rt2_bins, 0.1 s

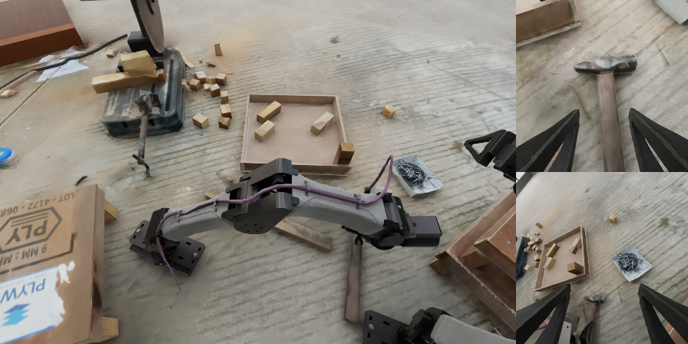R 358 -323 302, 74 34 -59, 12 -92 -38, 79. L 249 -163 68, 59 2 -81, 1 -100 -2, 56. Camera -118 7 701, 53 20 -82, 36 -93 1

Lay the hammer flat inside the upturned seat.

0 128 128 128 128 128 128 32 128 126 126 127 127 129 95
